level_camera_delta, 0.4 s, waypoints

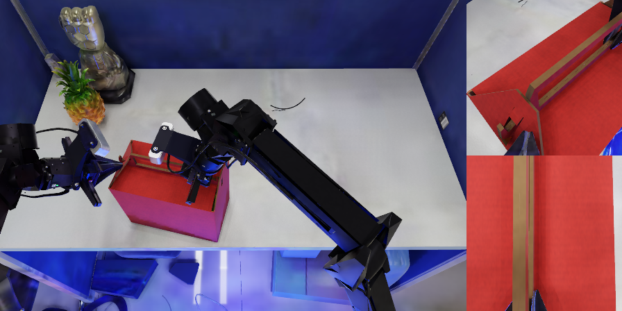R -87 638 343, -45 88 12, 24 -1 97, 5. L -236 620 354, 69 57 45, 55 0 -84, 0. Camera 846, 0 85 52, 100 0 0

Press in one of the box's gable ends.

R500500500500500500495 L487500504499499500500
